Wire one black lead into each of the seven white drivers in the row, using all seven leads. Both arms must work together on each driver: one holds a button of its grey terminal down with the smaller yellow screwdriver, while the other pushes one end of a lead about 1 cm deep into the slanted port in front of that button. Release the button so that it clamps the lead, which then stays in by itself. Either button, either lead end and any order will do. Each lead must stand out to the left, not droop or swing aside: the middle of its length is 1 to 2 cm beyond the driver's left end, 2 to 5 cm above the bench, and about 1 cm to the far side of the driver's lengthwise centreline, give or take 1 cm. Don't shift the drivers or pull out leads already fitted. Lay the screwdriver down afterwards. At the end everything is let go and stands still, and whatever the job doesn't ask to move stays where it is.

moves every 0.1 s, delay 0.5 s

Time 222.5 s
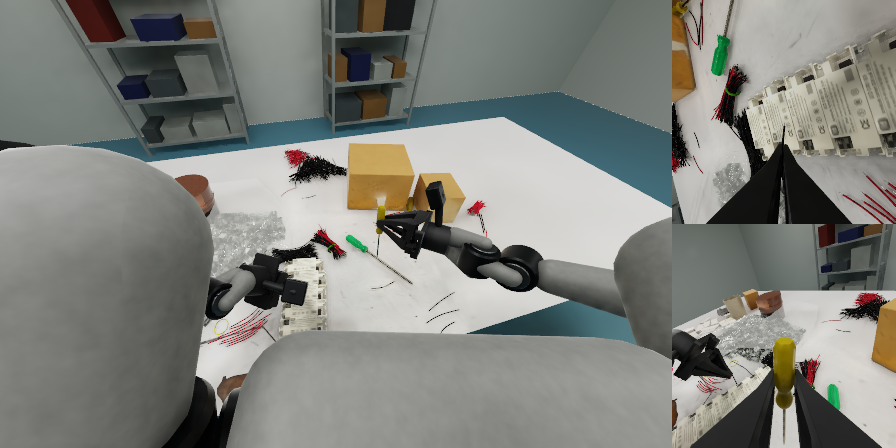C547 R521594340412511547548525584017e619553259 L472626322544577546477559423002e412526256

R475507497499497502490 L491509498502500503500
R470511495498496502490 L497511499
R463512492497495503490e480525512 L498513499
R473506494499497503490e485516509 L500510499
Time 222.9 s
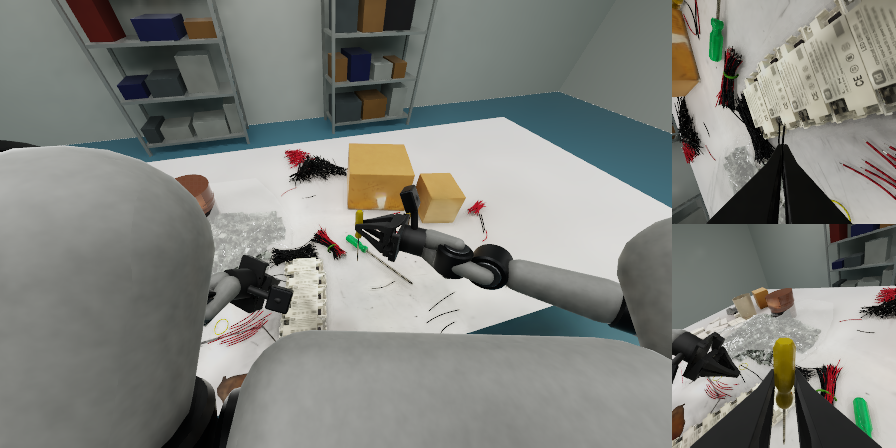C547 R509596339409510541542528586017e615562263 L466627322541575552471564429002e412524255

R475507496499496502490 L499507499
R470507497499495502490 L498506500
R463509494499494502490 L498507500
R472504493499495503490 L498506500
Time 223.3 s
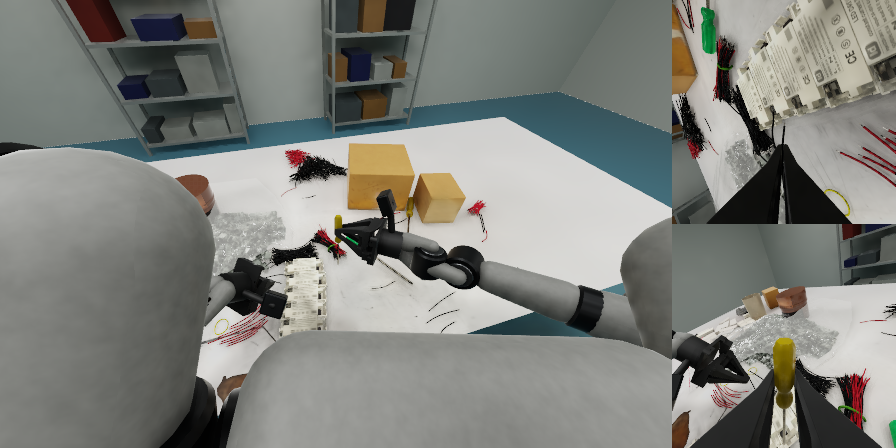C547 R498600337407507536537532587017e609571267 L464629322539576552469565430002e412525255

R477506494499496502490 L497504500
R478511494498497501490 L496503500
R478513493498497501490 L496503500
R481507493499497502490 L496503500
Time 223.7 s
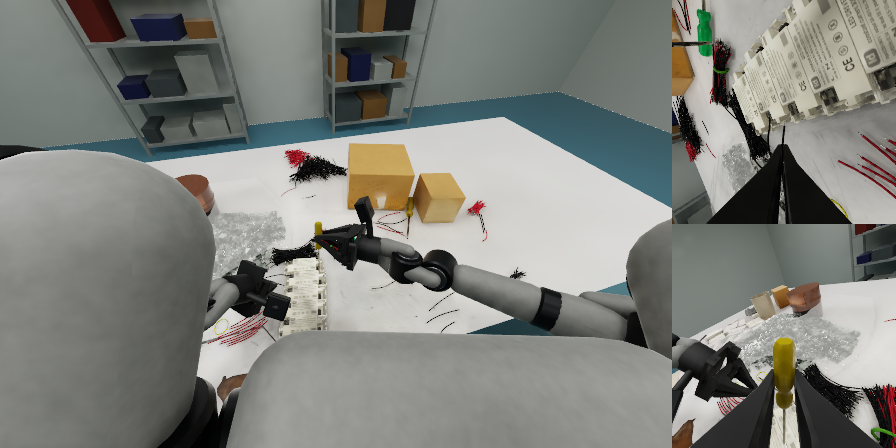C547 R487603336405505531531534589017e602578270 L465631322540576552469564430002e412527256

R489505496 L496503500
R493507496 L497502500
R495510497 L499502500
R495511496
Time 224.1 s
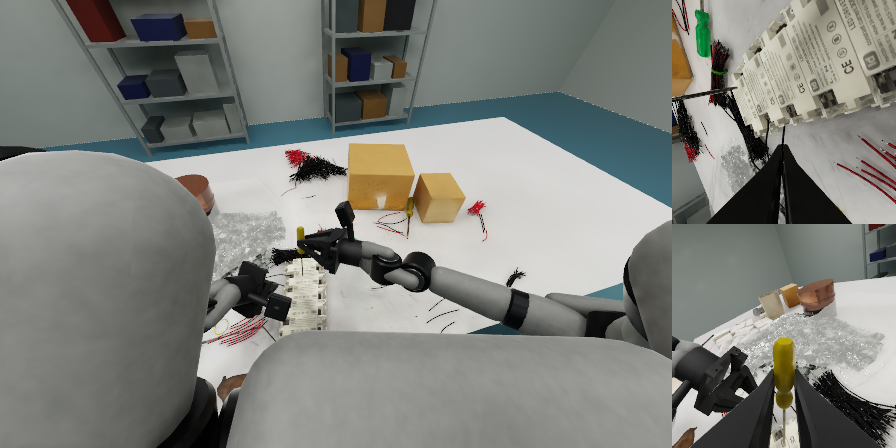C547 R478606334404503527526536590017e596583273 L466631322540576552469564430002e412527257

R495508496499498501490
R495506497
R496507498e495509495
R497507498e495509494
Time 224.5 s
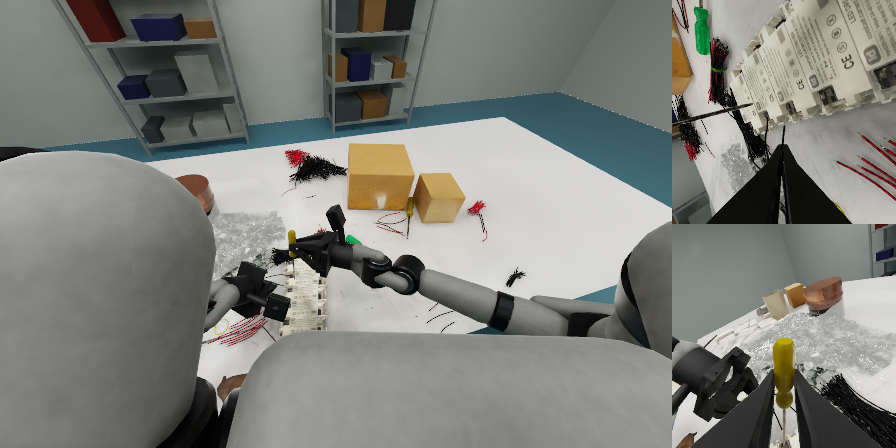C547 R475608334403503526525536590017e593586273 L465632323539575553469565430002e412527257

R498505498
R499503499
hold
hold
